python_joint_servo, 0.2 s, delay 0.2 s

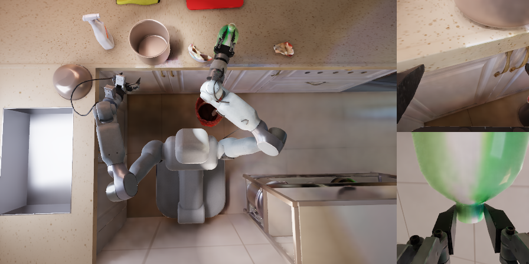R joints -70 -63 84 102 -23 6 -71, 540 -185 1076, 95 -32 0, 32 95 0, 31. L joints 33 74 -5 -115 -137 26 34, 424 321 840, 79 -24 -57, -29 -96 1, 101. Camera 20 8 1942, 8 -4 -100, -3 -100 4
right.servo_j([-1.216, -1.101, 1.459, 1.772, -0.396, 0.103, -1.243])
right.gripper.move(0.031)
left.servo_j([0.583, 1.291, -0.090, -2.011, -2.387, 0.452, 0.597])
left.gripper.move(0.101)

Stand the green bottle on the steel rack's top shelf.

right.servo_j([-1.085, -1.102, 1.376, 1.799, -0.324, 0.137, -1.312])
right.gripper.move(0.000)
